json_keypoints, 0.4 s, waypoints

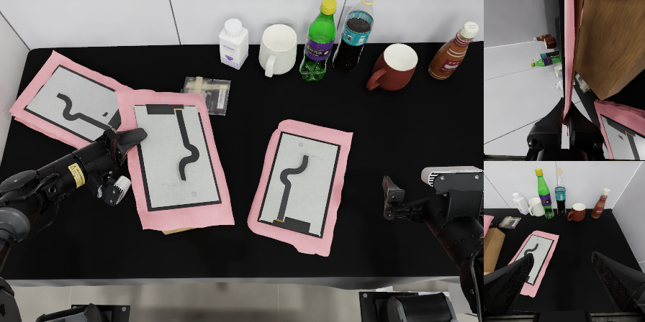R 203 -301 227, 80 2 -60, 2 -100 -1, 100. L 334 190 169, 62 -69 -37, -9 41 -91, 5. Camera -11 -3 857, 39 0 -92, -4 -100 -1
{"right": {"points": [106.6, -303.7, 298.7, 201.4, -241.0, 227.5, 203.7, -360.6, 225.9]}, "left": {"points": [259.7, 272.6, 213.1, 333.2, 194.7, 157.6, 335.4, 184.7, 180.1]}}

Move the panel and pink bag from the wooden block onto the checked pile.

{"right": {"points": [106.6, -303.7, 298.6, 201.3, -241.0, 227.3, 203.7, -360.6, 225.7]}, "left": {"points": [303.8, 317.0, 244.9, 399.4, 261.0, 197.6, 402.3, 254.0, 216.1]}}
